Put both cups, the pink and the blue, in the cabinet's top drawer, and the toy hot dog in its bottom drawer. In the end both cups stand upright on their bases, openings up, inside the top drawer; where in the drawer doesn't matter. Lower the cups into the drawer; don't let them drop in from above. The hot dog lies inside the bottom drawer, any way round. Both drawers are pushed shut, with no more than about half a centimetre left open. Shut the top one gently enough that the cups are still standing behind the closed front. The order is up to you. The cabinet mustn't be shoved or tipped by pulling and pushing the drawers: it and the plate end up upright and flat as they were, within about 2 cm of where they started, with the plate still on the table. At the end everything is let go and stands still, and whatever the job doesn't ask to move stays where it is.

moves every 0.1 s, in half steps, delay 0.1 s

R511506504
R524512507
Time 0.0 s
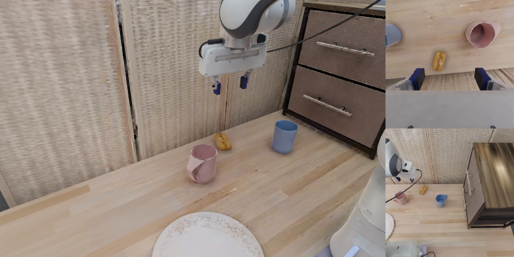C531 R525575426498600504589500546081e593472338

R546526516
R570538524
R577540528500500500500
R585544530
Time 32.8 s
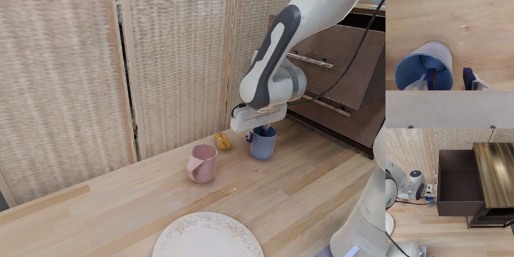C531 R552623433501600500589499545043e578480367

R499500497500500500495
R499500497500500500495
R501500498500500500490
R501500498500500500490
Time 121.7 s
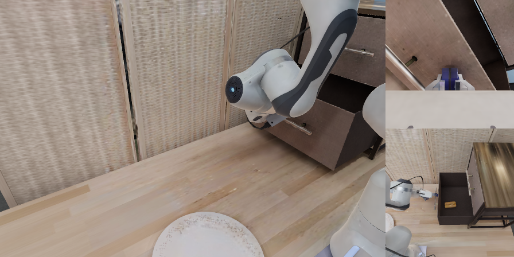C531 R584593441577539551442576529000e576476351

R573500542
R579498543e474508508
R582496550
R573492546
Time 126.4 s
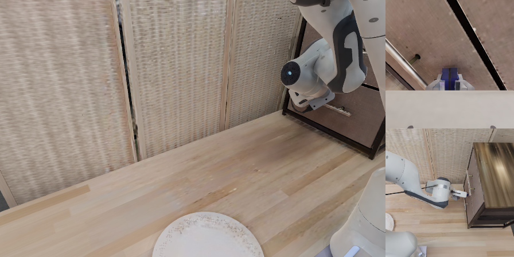C531 R628593470577540550442576529000e557490370

R430482441497502501540e516456423
R434478439496504500540
R449486446495504501540
R458492446493504503536
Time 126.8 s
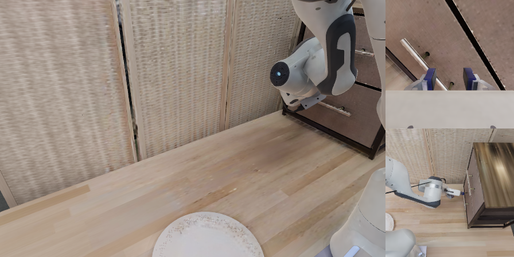C531 R618590466577537552442576531051e555488362

R467494450492504502521
R470494454492504502506
R470498456492504502500
R473502460491504504500
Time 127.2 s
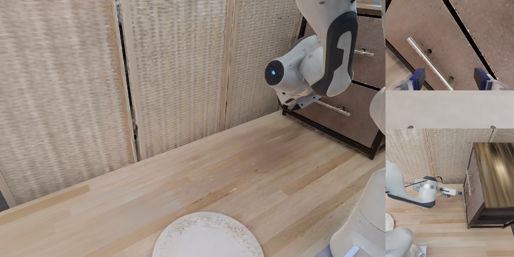C531 R614588462577537552442575531079e557485356

R477504460490504501500
R481504463490504501500
R481504463490504501500
R480506464490504501500
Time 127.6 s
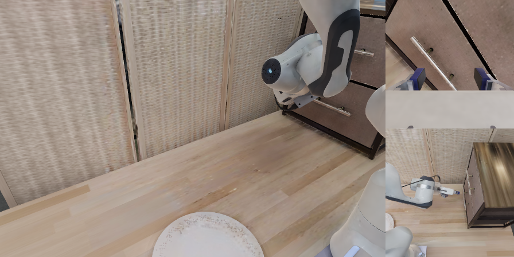C531 R610586460576537552442575531079e559483352

R485508467490504501500
R490512470490504501500
R496512472490504501500
R498512473490504501500
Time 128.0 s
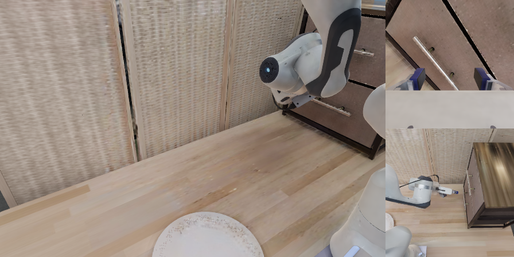C531 R608585459576538552441575531079e560482350

R497512475491504499500
R497514475491504499500
R496514476491504499500
R496514476491504499500
R496514476491504499500
R496514476491504499500
R496514476491504499500
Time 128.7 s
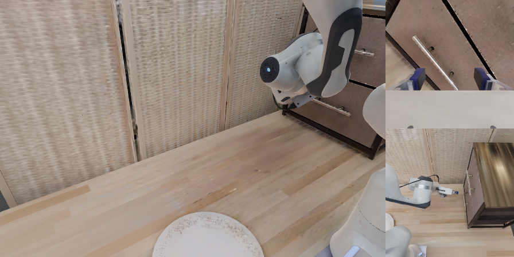C531 R609585459576538552441575531079e560481350

R494512480493504500500
R495508485495502501500
R497504493
hold
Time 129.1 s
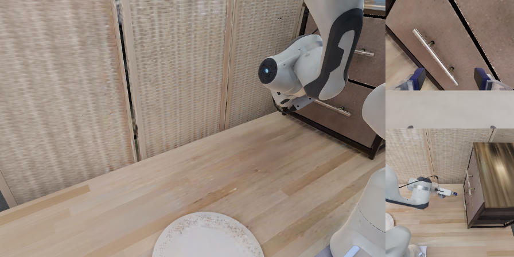C531 R608587456577539550442576530079e562480350

hold
hold
hold
hold
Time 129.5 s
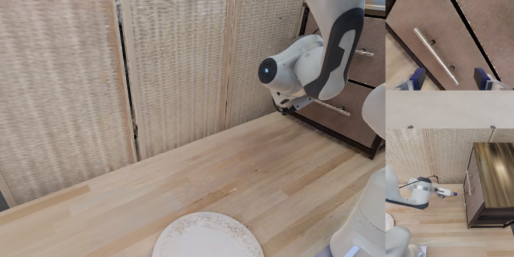C531 R608587456577540549442576530079e563480350

hold
hold
hold
hold
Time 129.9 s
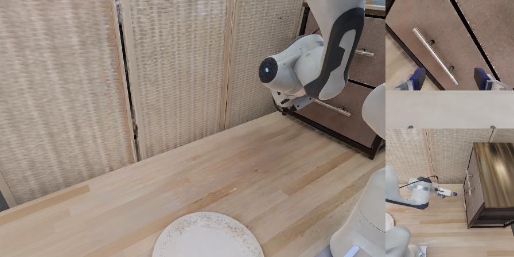C531 R608587456577540549442576530079e563480350

hold
hold
hold
hold
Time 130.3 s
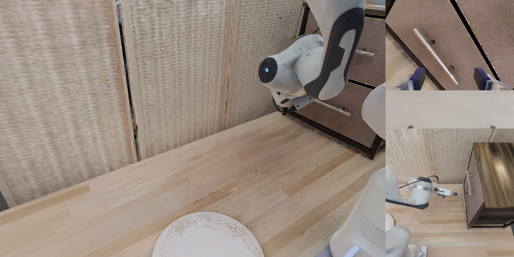C531 R608587456577540549442576530079e563480350

hold
hold
hold
hold
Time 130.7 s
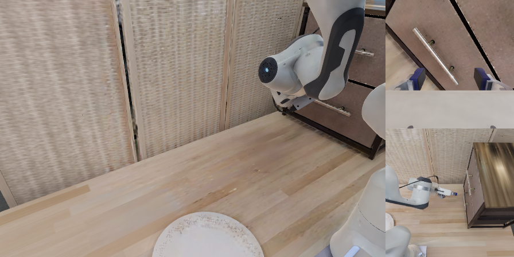C531 R608587456577540549442576530079e563480350

hold
hold
hold
hold
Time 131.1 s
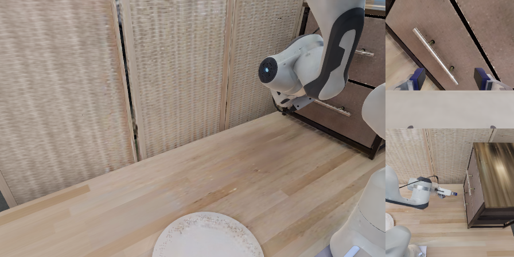C531 R608587456577540549442576530079e563480350

done
